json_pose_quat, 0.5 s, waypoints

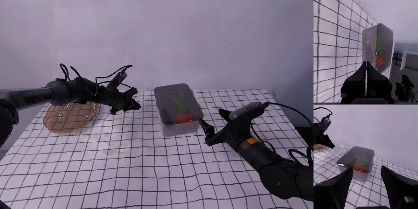R 298 -156 178, 90 34 -27, 39 -91 16, 71. L 401 107 127, 33 -63 -70, 13 -71 69, 0. Camera 7 17 549, 69 2 -72, 0 -100 -2
{"right": {"position": [0.298, -0.156, 0.178], "rotation": [0.057, -0.769, -0.210, -0.602], "gripper": 0.071}, "left": {"position": [0.401, 0.107, 0.127], "rotation": [0.362, 0.914, 0.126, 0.133], "gripper": 0.000}}

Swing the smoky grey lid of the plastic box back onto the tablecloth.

{"right": {"position": [0.305, -0.149, 0.180], "rotation": [0.052, -0.760, -0.219, -0.610], "gripper": 0.070}, "left": {"position": [0.408, 0.095, 0.120], "rotation": [0.382, 0.908, 0.129, 0.115]}}
